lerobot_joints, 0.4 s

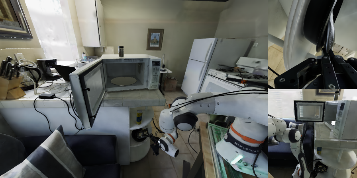R joints 11 100 -13 -87 -148 111 -94, 544 -153 74, 86 -40 -32, 41 16 90, 4. Camera 323 587 982, 45 -79 -41, -86 -50 2
{"j1.pos": 10.8, "j2.pos": 99.8, "j3.pos": -12.7, "j4.pos": -87.2, "j5.pos": -148.2, "j6.pos": 110.9, "j7.pos": -94.4, "grip.pos": 5}

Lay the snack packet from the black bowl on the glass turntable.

{"j1.pos": 13.4, "j2.pos": 91.3, "j3.pos": -13.6, "j4.pos": -98.8, "j5.pos": -148.5, "j6.pos": 109.2, "j7.pos": -91.9, "grip.pos": 0}
